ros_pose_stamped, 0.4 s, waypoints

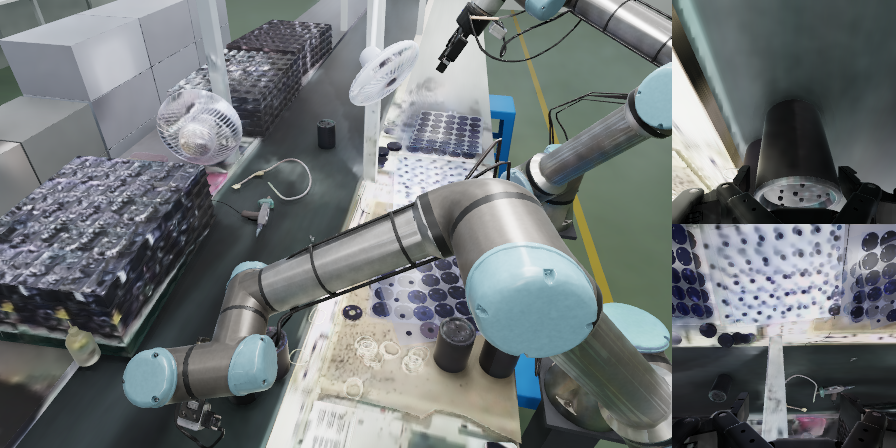R 378 -368 413, 48 1 -88, 1 100 1, 88. L 673 432 48, -6 -62 -78, 100 -9 0, 88. Camera 369 888 812, 19 -77 -61, -97 -24 0
right_pose: {position: {x: 0.3784, y: -0.3677, z: 0.4126}, orientation: {x: 0.006, y: 0.969, z: 0.005, w: 0.248}}
right_gripper: {position: 0.0876}
left_pose: {position: {x: 0.6726, y: 0.4320, z: 0.0484}, orientation: {x: 0.695, y: 0.639, z: -0.243, w: 0.221}}
left_gripper: {position: 0.0876}

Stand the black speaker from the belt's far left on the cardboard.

left_pose: {position: {x: 0.6727, y: 0.4332, z: 0.0508}, orientation: {x: 0.696, y: 0.639, z: -0.240, w: 0.221}}
left_gripper: {position: 0.0596}
